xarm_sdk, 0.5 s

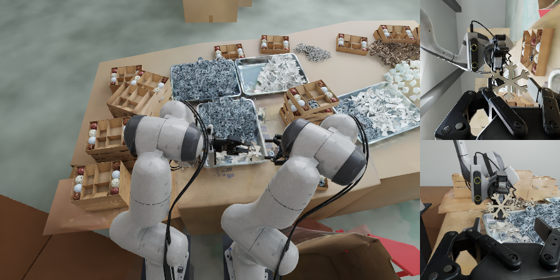R 418 -270 175, 14 98 -11, 99 -14 1, 88. L 429 -194 172, -15 -99 0, -1 0 -100, 60. Camera -154 -38 1142, 54 2 -84, 0 -100 -2
right.set_servo_cartesian([418.3, -270.0, 175.2, 173.6, -83.9, 88.4])
right.set_gripper_position(850)
left.set_servo_cartesian([428.7, -193.6, 171.9, -89.9, -0.4, 171.6])
left.set_gripper_position(582)

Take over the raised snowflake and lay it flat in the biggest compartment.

right.set_servo_cartesian([420.3, -241.4, 173.1, -89.4, -89.8, -8.7])
left.set_servo_cartesian([428.6, -193.6, 172.1, -89.8, -0.4, 171.7])
left.set_gripper_position(189)
